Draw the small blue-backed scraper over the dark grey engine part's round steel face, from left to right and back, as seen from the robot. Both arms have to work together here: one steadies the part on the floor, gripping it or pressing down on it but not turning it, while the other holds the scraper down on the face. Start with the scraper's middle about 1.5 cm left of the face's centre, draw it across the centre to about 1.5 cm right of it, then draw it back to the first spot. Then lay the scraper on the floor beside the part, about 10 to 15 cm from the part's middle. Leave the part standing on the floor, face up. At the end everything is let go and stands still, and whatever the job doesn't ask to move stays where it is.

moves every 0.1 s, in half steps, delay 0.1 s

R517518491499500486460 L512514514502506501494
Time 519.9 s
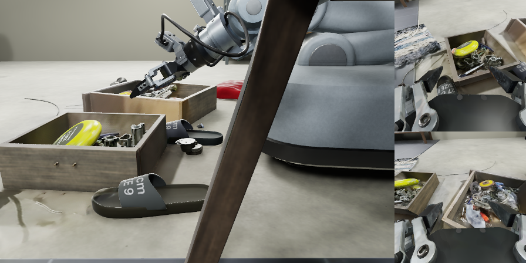C518 R483533571417556499497497600102e631462579 L468536432423557529537503593102e607453404

R534536483500500469460 L526528530502512501494
R534534479498502468460 L540544538502516501495
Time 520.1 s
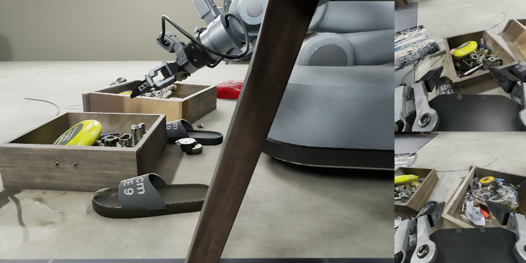C518 R488538570424565500497497600074e631462579 L470538435424556533541503591097e607453404

R529526480499502471469 L544546543503518502500
R522520483499500478481e483514520 L538542534504516500500
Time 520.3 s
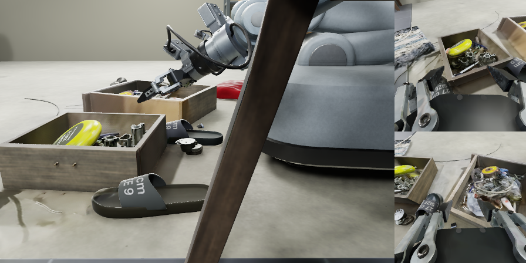C518 R492543568433574500498498600049e630464580 L476543441426554539548502588096e607453404

R520520482499500478490e477516526 L536540533503516499500
R527530482500500472500 L537542539502518501500
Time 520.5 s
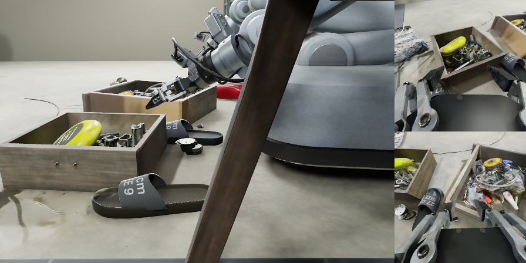C518 R494545567438579500498498600043e627465584 L478546443427553543551502586096e606454403

R519522481499500478500 L535538535502514501500
R519522484502494478500 L535540535504514500500
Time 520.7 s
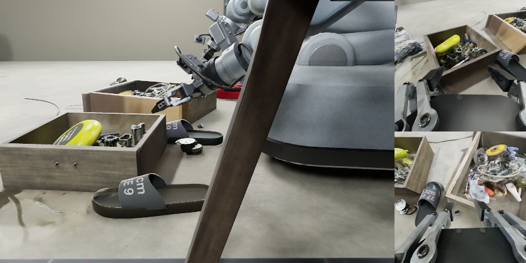C518 R497547566446584501499499600043e621465595 L482550447429553547556501583096e606455403

R530530478499498474500e389494637 L538542542503516502500
R521524485502496478500 L533540534502514501500
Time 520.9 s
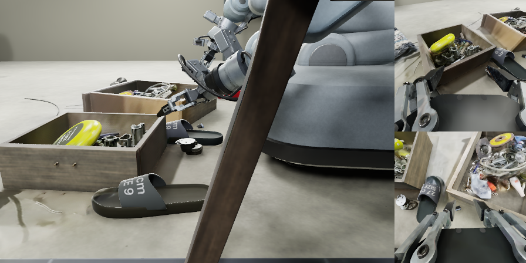C518 R500551564454589500500500600043e612465607 L485553451432551552561501579096e605456403

R522528483500496477500 L535538535504514500500
R526532483500500472500e403508556 L536540541503518502500
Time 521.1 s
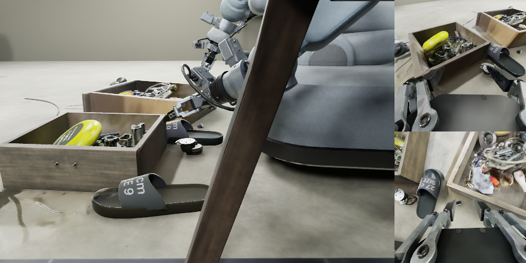C518 R503553562462593499499501600043e603465615 L488556454434550556565500576096e604458404

R519528493502498478500e414506546 L535540535502516501500
R511530493501496482500 L533538534503514502500
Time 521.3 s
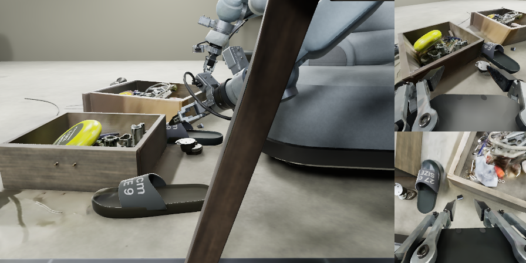C518 R505556560471596499499501600043e595466619 L492560458437549560569500572096e602459404

R517538491501498479500 L539542540503516502500
R513534494501498482500e441510516 L537540536503514499500
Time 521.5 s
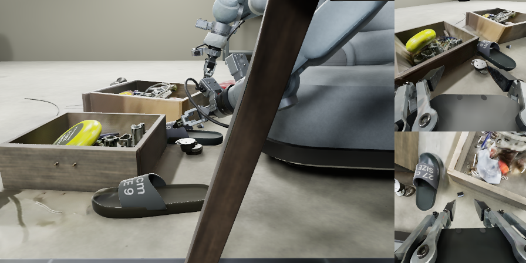C518 R508560559478598499499501600043e589467621 L495564462440548564573500568096e601461404

R502534497501492505500e463480531 L534540537503516499500
R498540499500486523500 L535542540503518502500
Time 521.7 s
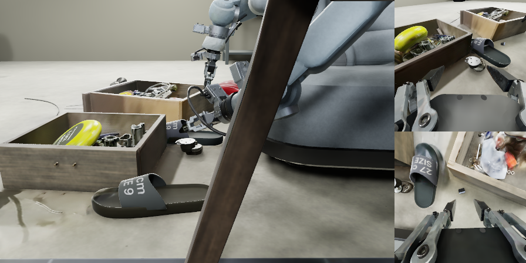C518 R506562559476597499497500600043e586466623 L499567465443547568577500564096e599464405

R518540494497486517500 L530538535503514502500
R517540499497488512500 L518542532503514502500
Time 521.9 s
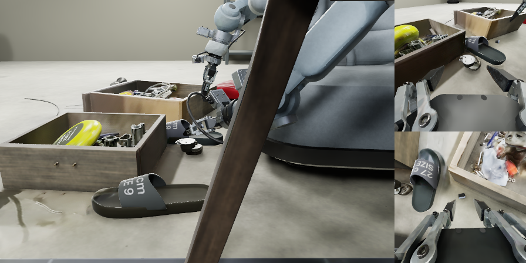C518 R507566558469595496492501600043e586463626 L502571469447546571580500560096e597466406

R506536501500490516500e489480519 L507542530503514502500
R508536502499492513500e488484516 L501540526502512501500
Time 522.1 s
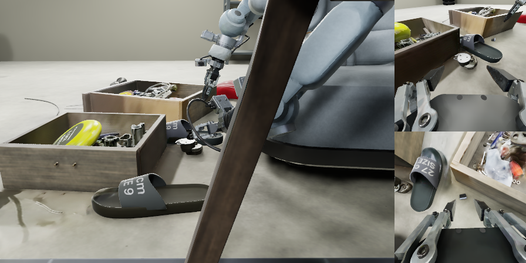C518 R507569558463593495489501599043e585461627 L503575472450544575583500556096e594470407

R506530501498490511500 L502534520502510501500
R502518504500494507500 L502520513500506500500
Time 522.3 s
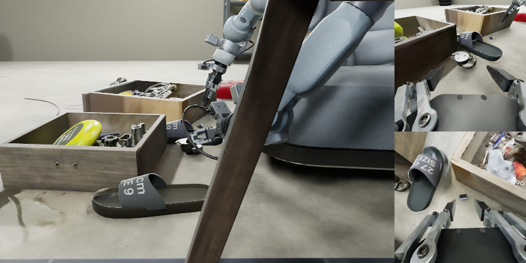C518 R507572558458591492485501599043e584460628 L503578474453543577585500552096e591473409

R504518505500496507500 L499518509500504500500
R503520499499494509500 L497518510503504499500
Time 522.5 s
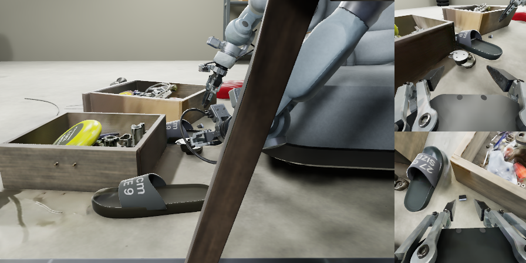C518 R506573558456589492484501599043e585460628 L503580475454544577586500551096e589474409

R506524501500494507500 L496516511502506501500
R504520500500496507500 L495514509
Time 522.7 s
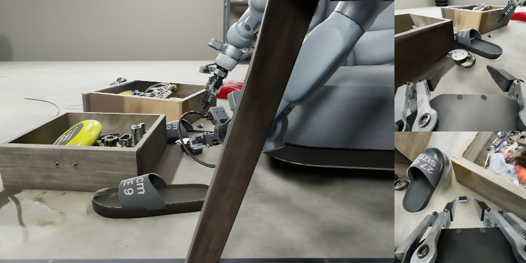C518 R506575558453588491481501598043e585460628 L502581476455543578587500550096e588475410

R504518500499496506500 L497514510500504500500
R505520499499496506500 L498514511
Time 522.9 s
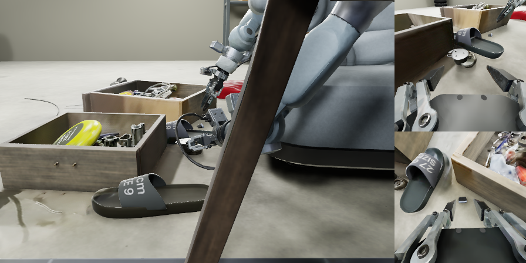C518 R506577558450586489480500598043e585460628 L502583477456543579587500549096e586477410

R503520502500496507500 L497514510502504501500
R507514500 L500510507
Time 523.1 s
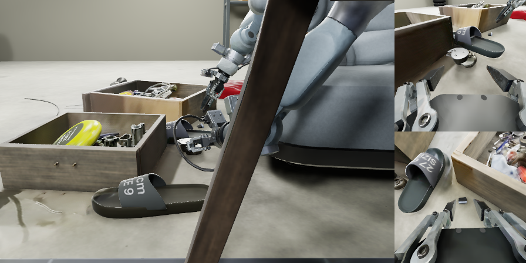C518 R505578558448585489479500598043e585461628 L501584477457542580588500548096e585478411

R507508500 L501506503
R504502498
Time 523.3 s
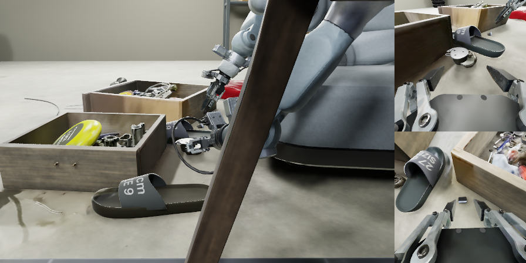C518 R506579558448585489479500598043e585461627 L501584477457542580588500548096e584478411

hold
hold
hold
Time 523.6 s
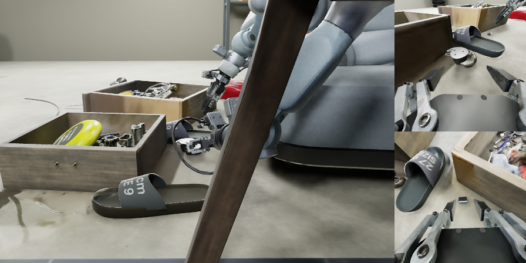C518 R506579558448585489479500598043e585461627 L502584478457542580588500547096e584478411

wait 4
R498524496500498500500 L492508514
R497546493 L486514527
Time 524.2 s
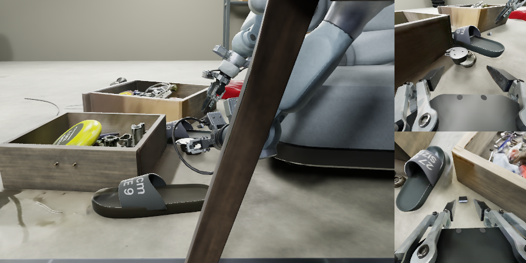C518 R506580557448585488478500597043e585462626 L501585478457542580588500547096e584479412

R497538498 L487510522
R495532501 L488510516
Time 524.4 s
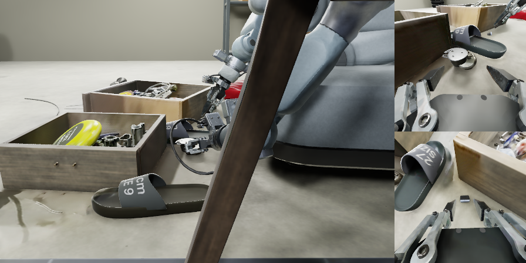C518 R506585556449585488478500597043e585465624 L500586482457542580588500547096e583481414

R491532499 L489514514
R491532499 L487512518
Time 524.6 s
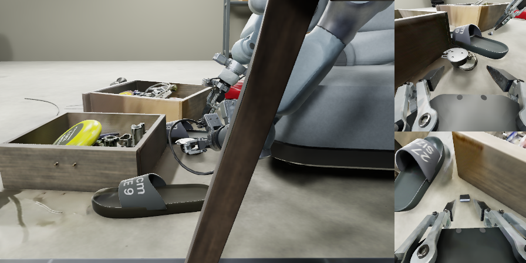C518 R506588556449585488478500597043e585466623 L499587483457542580588500547096e582482415

R493526503 L490510513
R493514503 L491508511
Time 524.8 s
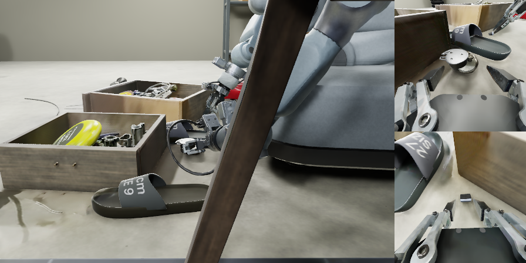C518 R506591556449585488478500597043e584468622 L498588485457542580588500547096e581483416

R496504502 L491508511
R495498501 L491508511
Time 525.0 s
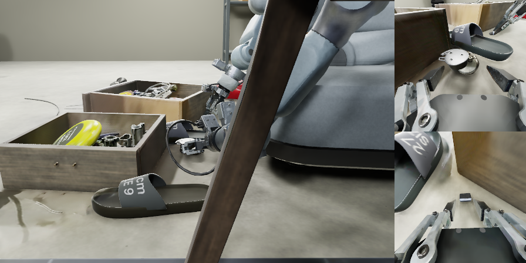C518 R506591556449585488478500597043e584468622 L498588486457542580588500547096e581483417

R495498501 L492508509
R495498501 L492508509
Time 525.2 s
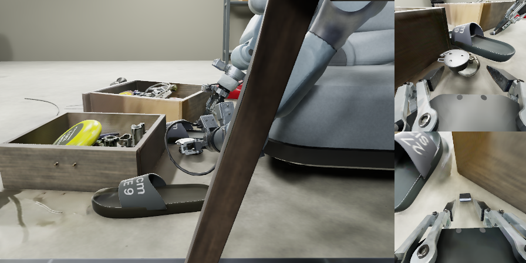C518 R506591556449585488478500597043e584468622 L497589487457542580588500547096e580484418

R495498501 L492508509
L493506503
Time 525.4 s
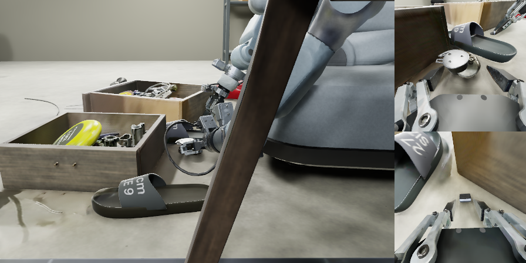C518 R505591556449585488478500597043e584468622 L496590489457542580588500547096e579485418

L497504501
hold
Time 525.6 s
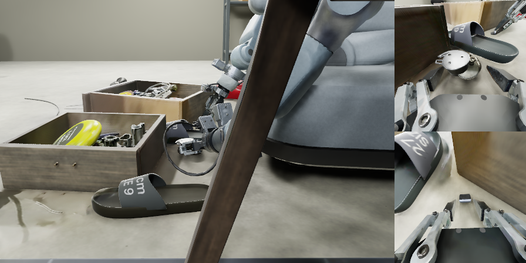C518 R505591556448585488478500597043e584468622 L496590489457542580588500547096e579485419

hold
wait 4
R500500500500498500460 L499500497500500500460
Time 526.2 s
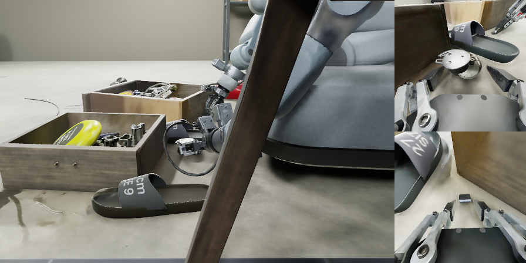C518 R505591556448585488478500597043e584468622 L496590489457542580588500547096e579485419

R500500500500498500460 L499500497500500500460
R500500500500500500468 L498500499500500500460
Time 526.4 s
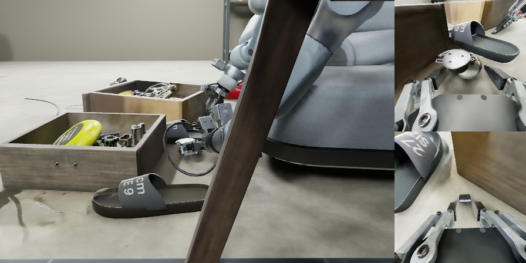C518 R505591557448585488477500597030e584468622 L496590489457542580588500547076e579485419

R503500499500500500471 L498498499500500500460
R503500499500500500471 L498498499500500500460
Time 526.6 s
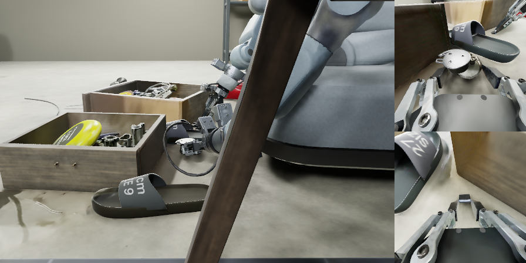C518 R505591557448585488477500597030e584468622 L496590489457542580588500547076e579485419

R503500499500500500471 L498500499500500500460
R501472494501494498490
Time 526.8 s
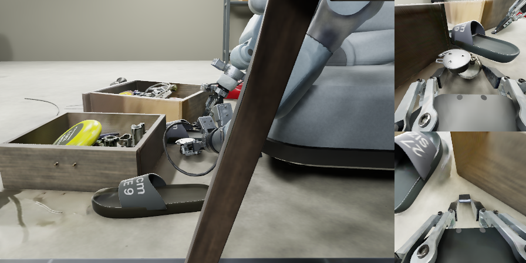C518 R505591557448585488477500597030e584468622 L496590489457542580588500547076e579485419

R500442488501490498490 L498502499
R496452488498492499490
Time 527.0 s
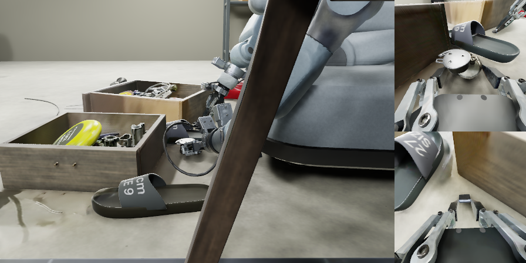C518 R505586556450586487474499596030e584466624 L496590489457542580588500547076e579485419

R494450482498492499490
R495438481501490498490
